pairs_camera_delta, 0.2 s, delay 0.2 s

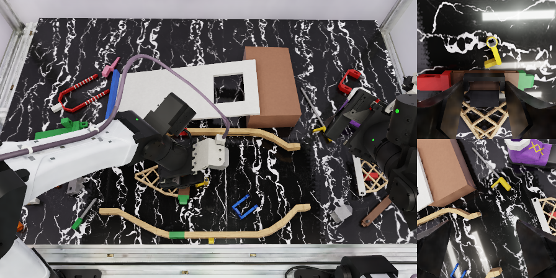R 281 -15 608, 11 -45 89, 90 43 11, 86. L -57 84 731, 48 42 77, -2 88 -47, 50. Camera 724, 1 -45 -89

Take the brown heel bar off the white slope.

R: position x=+0 y=+0 z=+0 | L: position x=-4 y=-2 z=+7 rotation rx=+2.1 ry=-0.7 rz=-1.8 grip=-14
